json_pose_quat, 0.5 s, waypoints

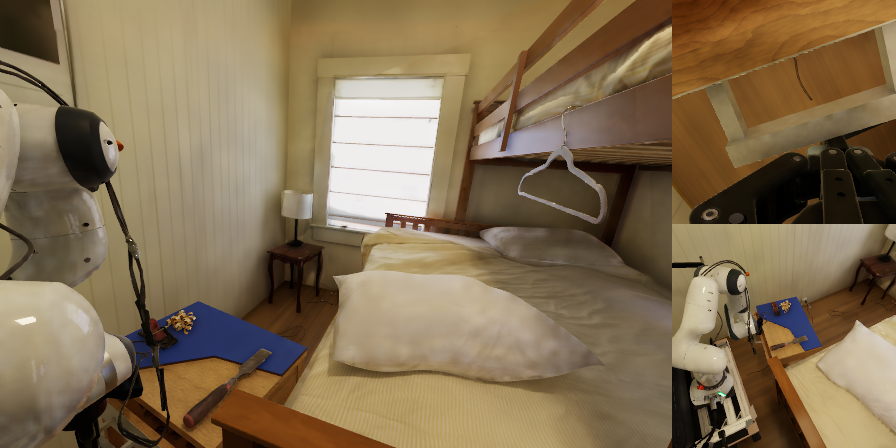R 246 350 -135, 2 0 -100, -39 -92 -1, 0. Camera 15 -280 538, 90 37 -24, 39 -92 7
{"arm": {"position": [0.246, 0.350, -0.135], "rotation": [0.003, -0.980, 0.199, -0.010], "gripper": 0.000}}

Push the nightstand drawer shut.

{"arm": {"position": [0.321, 0.347, -0.139], "rotation": [0.008, -0.977, 0.205, -0.065]}}
